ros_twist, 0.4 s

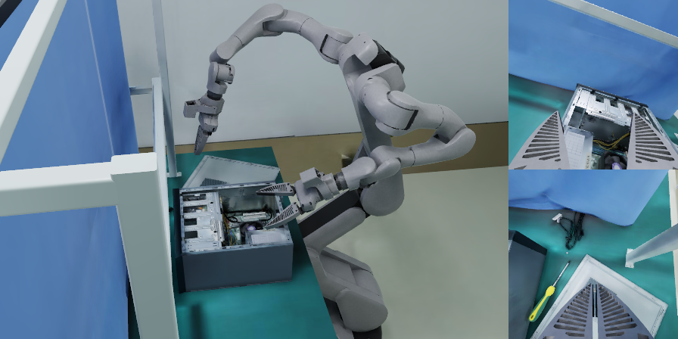R 556 -205 192, 30 3 -95, 18 -98 3, 4. L 351 259 258, 93 -1 -37, 10 -95 29, 119. Camera 511 1573 1314, -8 -82 -56, -100 10 0

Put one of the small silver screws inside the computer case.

right_twist: {linear: {x: -0.161, y: 0.204, z: 0.073}, angular: {x: -0.11, y: 0.12, z: 1.18}}
right_gripper: {position: 0.000}
left_twist: {linear: {x: 0.000, y: 0.000, z: 0.000}, angular: {x: 0.00, y: 0.00, z: 0.00}}
left_gripper: {position: 0.119}
